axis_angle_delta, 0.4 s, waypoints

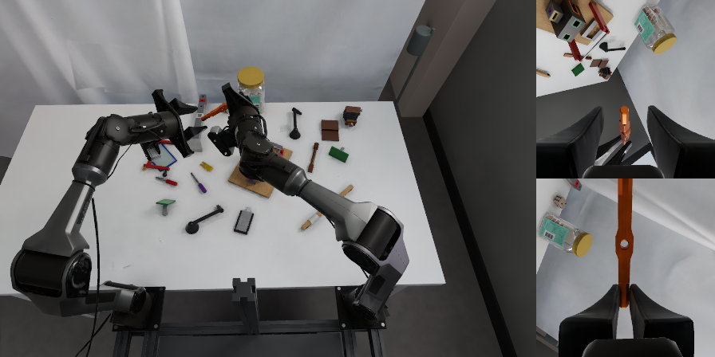R 414 19 369, 94 18 -28, 18 44 88, 10. L 377 129 337, 62 -58 -54, 79 45 42, 45. Camera -142 -38 951, 50 -1 -87, -1 -100 1

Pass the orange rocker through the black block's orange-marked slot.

right rotation: 0.52 -0.72 0.46 0.1; gripper: 0.0
left position: 0.9 -1.3 -0.3; rotation: -0.59 -0.55 -0.59 1.0
